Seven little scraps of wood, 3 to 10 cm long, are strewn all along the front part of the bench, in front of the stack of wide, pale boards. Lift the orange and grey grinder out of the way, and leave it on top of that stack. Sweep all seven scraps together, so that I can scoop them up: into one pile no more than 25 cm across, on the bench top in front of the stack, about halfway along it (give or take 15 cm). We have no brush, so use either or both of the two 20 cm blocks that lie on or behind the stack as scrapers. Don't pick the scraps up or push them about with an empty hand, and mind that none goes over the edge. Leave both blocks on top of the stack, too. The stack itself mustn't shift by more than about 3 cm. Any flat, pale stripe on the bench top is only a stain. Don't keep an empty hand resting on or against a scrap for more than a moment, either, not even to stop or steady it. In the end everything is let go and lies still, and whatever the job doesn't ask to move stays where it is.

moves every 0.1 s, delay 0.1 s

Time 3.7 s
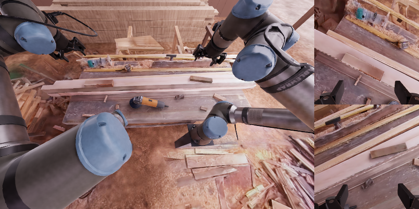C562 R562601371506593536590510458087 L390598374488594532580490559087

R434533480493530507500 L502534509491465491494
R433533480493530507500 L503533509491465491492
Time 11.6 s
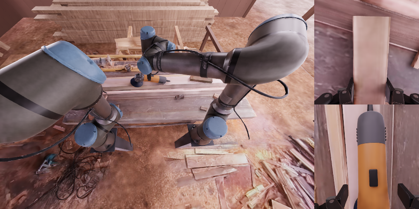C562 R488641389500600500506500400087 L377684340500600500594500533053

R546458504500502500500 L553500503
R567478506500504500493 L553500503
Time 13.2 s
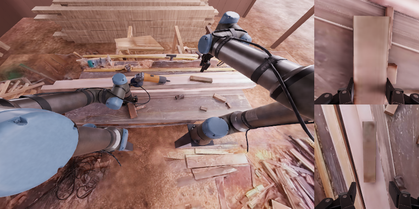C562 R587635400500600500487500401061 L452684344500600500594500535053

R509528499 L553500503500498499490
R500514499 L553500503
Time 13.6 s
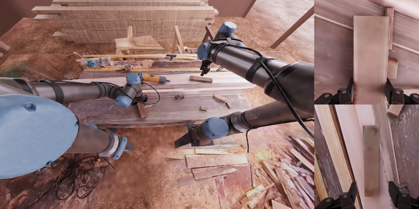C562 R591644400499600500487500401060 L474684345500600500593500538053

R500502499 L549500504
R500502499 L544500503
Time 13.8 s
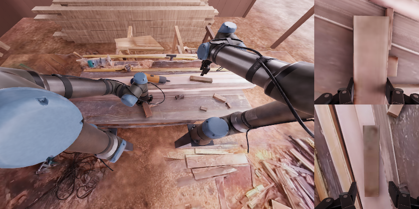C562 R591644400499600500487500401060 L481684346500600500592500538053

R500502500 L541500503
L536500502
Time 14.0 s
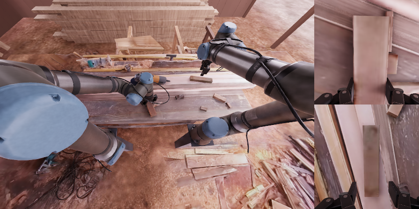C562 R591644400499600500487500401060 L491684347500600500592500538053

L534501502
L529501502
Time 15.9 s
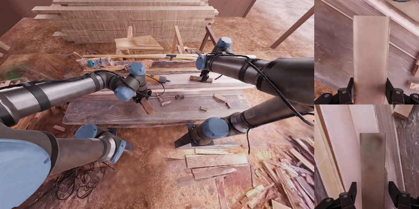C562 R597662399499600500487500401060 L475663342500600500582500557053

R500500500500501500460 L433470509500480500490
R500500500500501500460 L431476519500477500490
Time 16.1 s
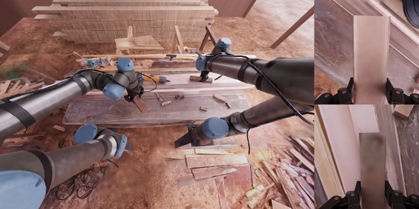C562 R597662399499600500487500401040 L460655342500600500573500568053

R500500500500500500460 L434487535500474500490
R500500500500500499460 L438493543500473500490
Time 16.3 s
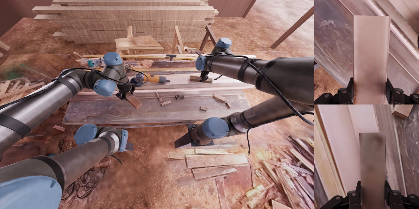C562 R597662399499600500486500401040 L447652348500600500561500579053

R500494500500500500460 L440499550500472500490
R501488500 L441499551500473500490
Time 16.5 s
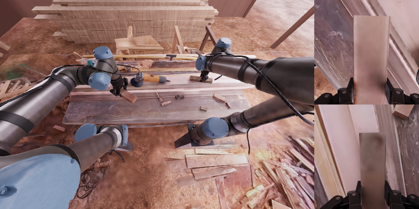C562 R597662398500600499486499401040 L436651356500600500546500589053

R510476495501494500490 L441500551500473500490
R519469489501488500490 L442499551500473500490
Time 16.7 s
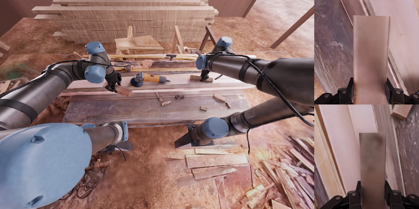C562 R598659398500600499488499401040 L425651366500600500530500595053

R540476477501476500490 L443500549500473500490
R553488470500469500490 L445499548500474500490
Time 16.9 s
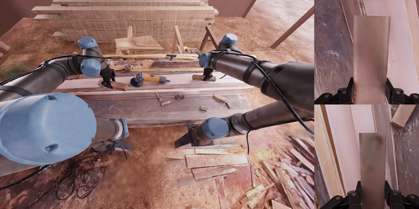C562 R604653395500600500500500400040 L414651375500600500513500599053

R563498463500463500490 L459510535500481500490
R562498463500463500490 L473519524500487500490
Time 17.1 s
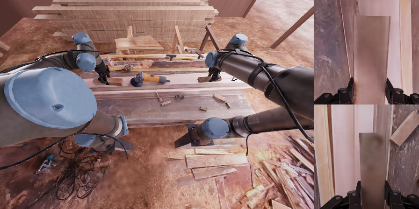C562 R613653390500600500518500402040 L407652381500600500501500600053

R563499463500463500490 L490523510500495500490
R563499463500463500490 L496520504
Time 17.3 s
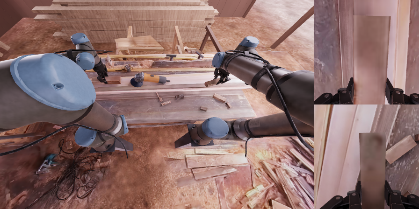C562 R624653383500600500541500409040 L403655384500600500495500600053

R563500462500463500490 L500514500
R563499462500462500490 L500512500
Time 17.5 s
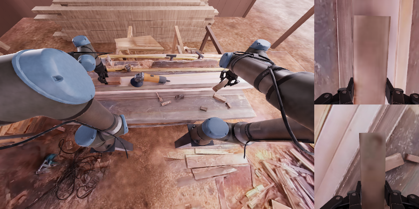C562 R636653376500600500561500421040 L402659385500600500494500600053

R564499463500463500490 L500506500500500500523
R564499464500463500490 L500503500500500500523
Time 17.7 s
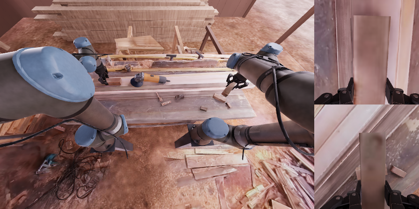C562 R650653368500600500582500442040 L402661385500600500494500600053

R563502464500463500490 L500500500500500500523
R562505464500463500490 L500500500500500500518
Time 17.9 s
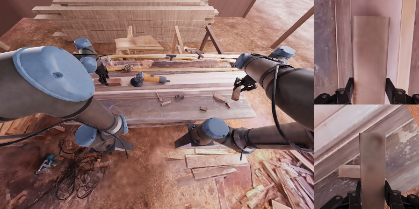C562 R662653361500600499593500463040 L402661385500600500494500600071

R549527472501471500490 L500495500500500500506
R536547480501480500490 L500489500
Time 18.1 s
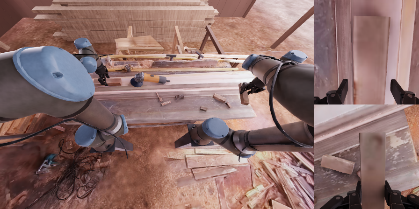C562 R673656355500600500599500484040 L403661385500600500494500600076

R515558491500491500490 L500473500
R506553496500496500490 L500461501
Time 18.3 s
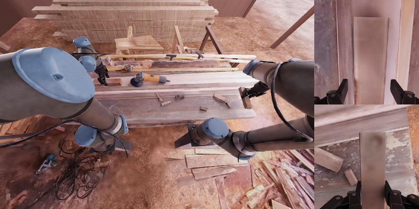C562 R677667353500600500600500492040 L403657385500600500494501600076

R500537500 L500445501
R500525500 L500437501
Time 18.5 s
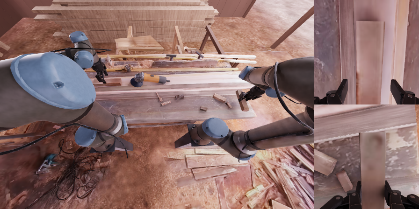C562 R677675353500600500600500492040 L402648385500600500494500600076

R500510500 L500440500
R500504500 L500448500
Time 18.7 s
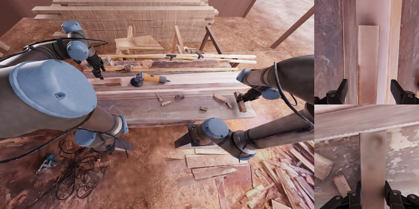C562 R677678353500600500600500492040 L402636385500600500494500600076

L500465500
L500476501
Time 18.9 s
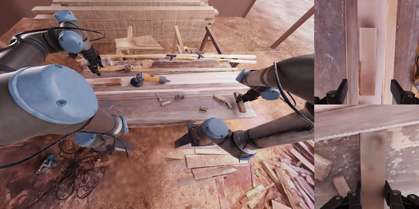C562 R676678353500600500600500492040 L403628385500600500494500600076

L500490500
L500495500
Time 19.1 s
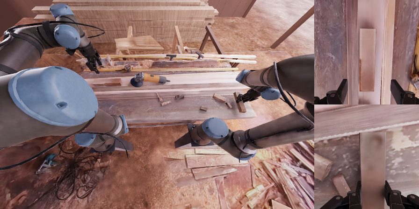C562 R676678353500600500600500492040 L402626385500600500494500600076

hold
hold
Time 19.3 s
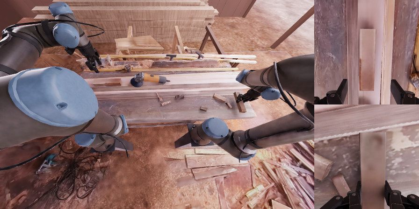C562 R677678353500600500600500492040 L403626385500600500494500600076

hold
R501506501500503500490
R503513502500506500490
R503519502500507500490
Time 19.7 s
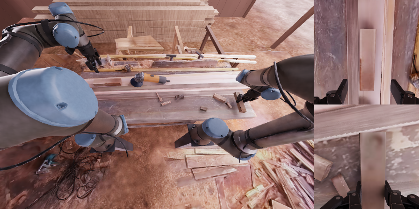C562 R677679354500600500599500489040 L403626385500600500494500600076

R502521500499506500490
R489515500499504500490
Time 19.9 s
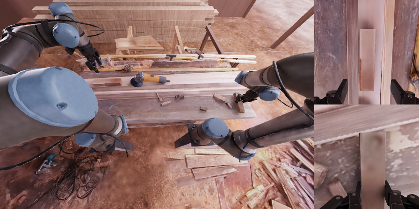C562 R678682354500600500599500486040 L403626385500600500494500600076

R478509500500503500490
R463503500500503500490
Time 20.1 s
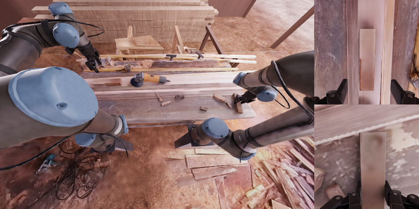C562 R676685354500600500599500483040 L403626385500600500494500600076

R457501500500503500490
R451500501500503500490
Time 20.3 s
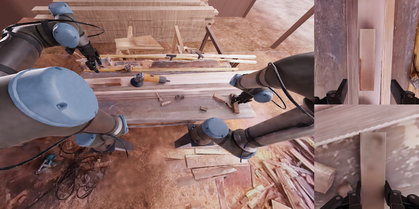C562 R667685354500600500598500481040 L403626385500600500494500600076

R451500501500503500490
R450500500500503500490
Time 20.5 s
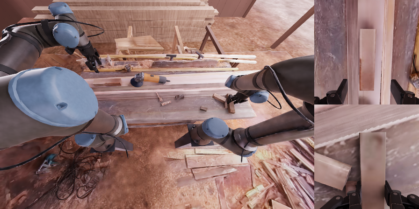C562 R658685354500600500598500479040 L403626385500600500494500600076

R450500500500503500490
R450500500
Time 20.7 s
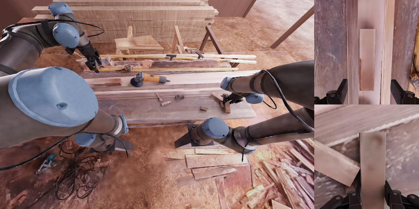C562 R649685354500600500597500477040 L403626385500600500494500600076

R450501501500502500490
R450500500
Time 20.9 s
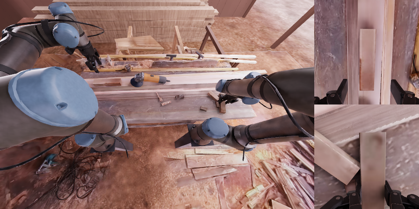C562 R640685354500600500597500476040 L403626385500600500494500600076

R449501499500502500490
R450500499
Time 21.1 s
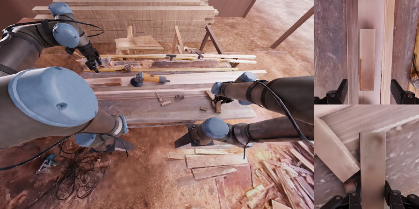C562 R630685354500600500597500475040 L403626385500600500494500600076

R450501499
R450500500
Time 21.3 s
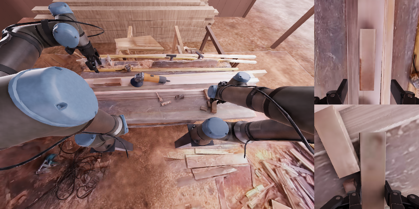C562 R621685354500600500597500475040 L403626385500600500494500600076

R450501499
R450500499
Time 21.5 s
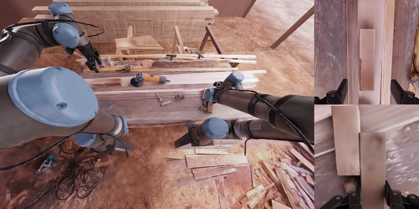C562 R612685354500600500597500475040 L403626385500600500494500600076

R450501499
R450500499
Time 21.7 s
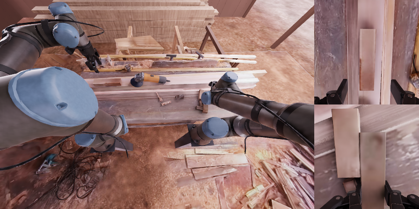C562 R603685353500600500597500475040 L403626385500600500494500600076

R450501499
R450500498
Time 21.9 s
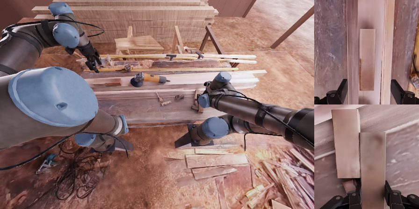C562 R596685353500600500597500475040 L403626385500600500494500600076

R450501498
R451501498
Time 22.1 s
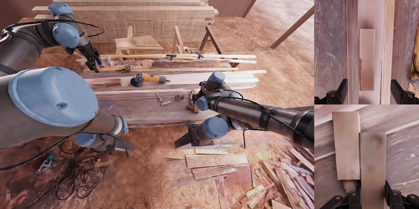C562 R587685353500600500597500475040 L403626385500600500494500600076

R451501499
R450501499
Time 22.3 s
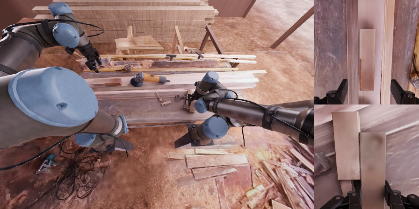C562 R576685353500600500597500475040 L403626385500600500494500600076

R449500499
R450500498
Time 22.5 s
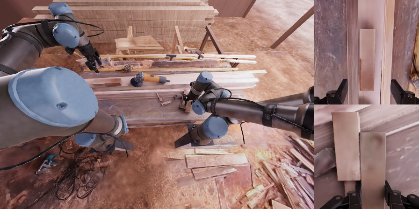C562 R566685352500600500597500475040 L403626385500600500494500600076

R450500498500502500490
R451500498500503500490
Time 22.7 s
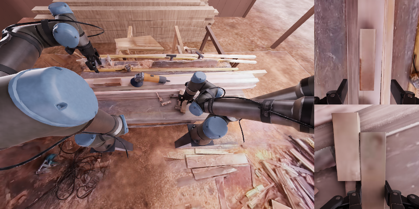C562 R557685352500600500597500474040 L403626385500600500494500600076

R452500497500504500490
R457500497500505500490
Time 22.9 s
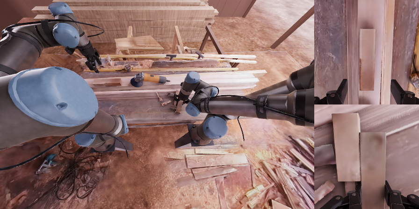C562 R548685351500600500596500472040 L403626385500600500494500600076

R460500497500505500490
R464500498500505500490
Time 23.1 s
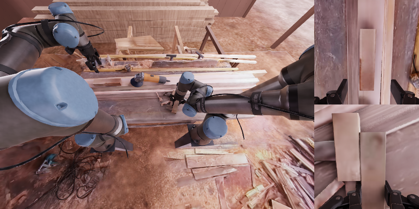C562 R541685351500600500595500468040 L403626385500600500494500600076

R466500498500505500490
R471500498500505500490
